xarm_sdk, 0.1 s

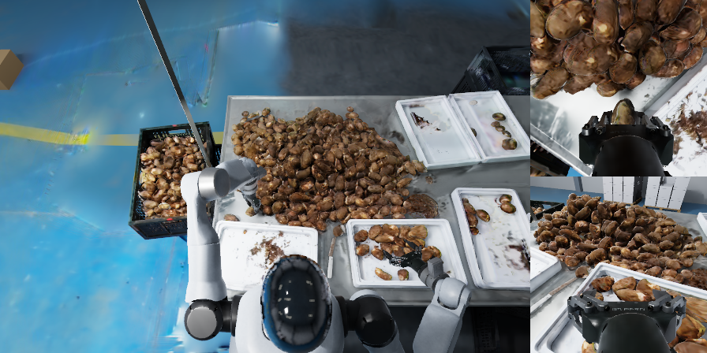R 308 -459 144, 75 31 -58, 38 -92 0, 102. L 502 131 73, -11 -5 -99, -74 -66 11, 42. Camera -93 42 1402, 50 2 -86, 1 -100 -2
right.set_servo_cartesian([307.6, -459.0, 144.5, 179.5, -54.3, 22.9])
right.set_gripper_position(850)
left.set_servo_cartesian([501.8, 130.7, 72.6, 173.5, 1.9, -48.6])
left.set_gripper_position(349)

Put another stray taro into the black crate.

left.set_servo_cartesian([523.1, 186.3, 93.9, 175.7, 3.1, -54.6])
left.set_gripper_position(0)
